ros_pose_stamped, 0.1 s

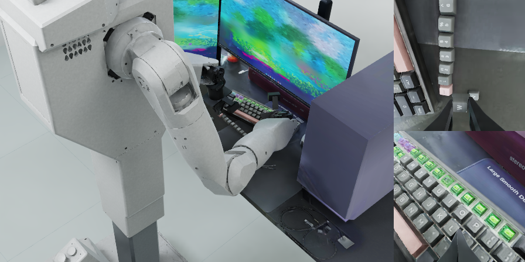R 613 -44 37, 42 66 -62, 84 -54 -1, 0. L 479 102 56, 16 1 -99, -99 -5 -16, 16. Base. Camera -638 -1107 1563, 46 55 -70, 77 -64 0
right_pose: {position: {x: 0.6131, y: -0.0443, z: 0.0369}, orientation: {x: -0.792, y: -0.430, z: -0.379, w: 0.209}}
right_gripper: {position: 0.0000}
left_pose: {position: {x: 0.4793, y: 0.1021, z: 0.0556}, orientation: {x: -0.721, y: 0.688, z: -0.055, w: 0.057}}
left_gripper: {position: 0.0164}
base: {forward: 0.0000, left: 0.0000, turn_left: 0.000}

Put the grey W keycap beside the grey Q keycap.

right_pose: {position: {x: 0.6110, y: -0.0439, z: 0.0280}, orientation: {x: -0.803, y: -0.426, z: -0.369, w: 0.196}}
left_pose: {position: {x: 0.4644, y: 0.1055, z: 0.0453}, orientation: {x: -0.726, y: 0.684, z: -0.050, w: 0.054}}
left_gripper: {position: 0.0000}
